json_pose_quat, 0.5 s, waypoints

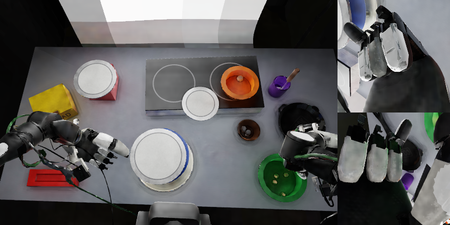R 266 -382 117, -12 18 -98, -51 84 21, 37, tips 43 103 67, 46 40 74, 26 75 5, 39 74 -10, 51 73 -28. L 305 151 127, -1 -99 -14, 0 14 -99, 22, tips 19 -96 76, 19 -47 77, 18 -73 13, 35 -73 3, 51 -72 -7. Camera 150 -8 870, 36 4 -93, 2 -100 -4
{"right": {"position": [0.266, -0.382, 0.117], "rotation": [0.033, 0.268, -0.957, -0.102], "gripper": 0.037, "thumb": [0.043, 0.103, 0.067], "index": [0.046, 0.040, 0.074], "middle": [0.026, 0.075, 0.005], "ring": [0.039, 0.074, -0.010], "little": [0.051, 0.073, -0.028]}, "left": {"position": [0.305, 0.151, 0.127], "rotation": [0.005, -0.002, -0.757, 0.654], "gripper": 0.022, "thumb": [0.019, -0.096, 0.076], "index": [0.019, -0.047, 0.077], "middle": [0.018, -0.073, 0.013], "ring": [0.035, -0.073, 0.003], "little": [0.051, -0.072, -0.007]}}

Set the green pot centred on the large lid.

{"right": {"rotation": [0.032, 0.269, -0.957, -0.102], "gripper": 0.043, "index": [0.046, 0.040, 0.073]}, "left": {"position": [0.306, 0.174, 0.129], "rotation": [0.002, 0.002, -0.759, 0.651], "gripper": 0.028}}
